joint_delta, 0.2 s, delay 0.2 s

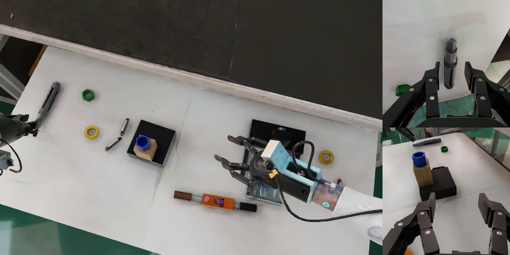R joints 65 -47 -63 50 -31 -59 -17, 473 -34 168, 34 87 -35, 92 -38 -6, 59. L joints -95 20 108 -74 109 27 78, 478 550 62, 50 15 -85, 6 98 20, 35. Camera 232 5 931, 34 7 -94, 20 -98 0

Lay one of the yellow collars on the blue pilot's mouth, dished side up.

R482569522501527484502501 L500500500500500500500501
